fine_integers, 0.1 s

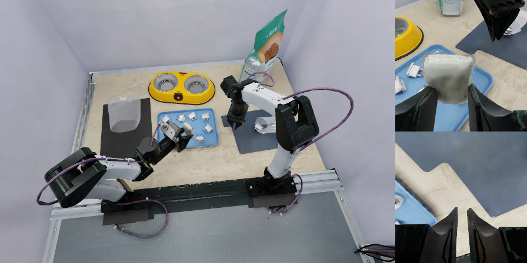R 277 -191 75, 13 -12 -98, -47 -88 5, 12. L 228 27 140, 64 -77 -2, -77 -64 0, 34. Camera -190 12 889, 49 -3 -87, -10 -99 -2
27702,-19136,7507,29530,-7374,2388,1242,22822,2673,13978,17235,-8034,16861,3407

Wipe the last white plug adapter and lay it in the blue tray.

28128,-26545,7596,28622,-10176,1440,1181,21212,1472,14073,16925,-8370,16556,0
